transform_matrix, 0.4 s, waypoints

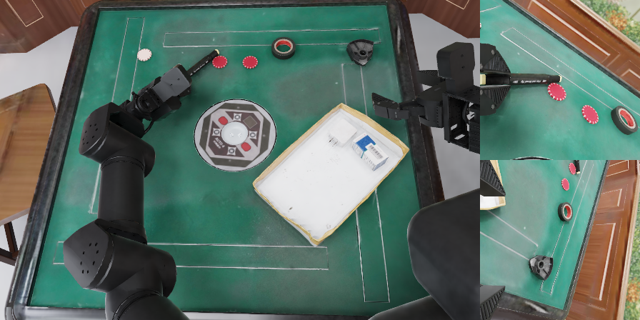R 477 -231 118, 80 13 -59, 16 -99 0, 108. L 722 185 28, 69 -44 -57, -72 -33 -61, 15. Camera 75 197 848, 43 -9 -90, -31 -95 -6
right matrix: 0.585 0.159 0.796 0.477 0.094 -0.987 0.128 -0.231 0.806 0.000 -0.592 0.118; gripper: 0.108
left matrix: -0.079 -0.717 0.693 0.722 -0.836 -0.330 -0.438 0.185 0.543 -0.614 -0.573 0.028; gripper: 0.015

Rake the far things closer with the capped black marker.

left matrix: -0.098 -0.731 0.675 0.719 -0.838 -0.305 -0.452 0.187 0.537 -0.610 -0.583 0.039; gripper: 0.000
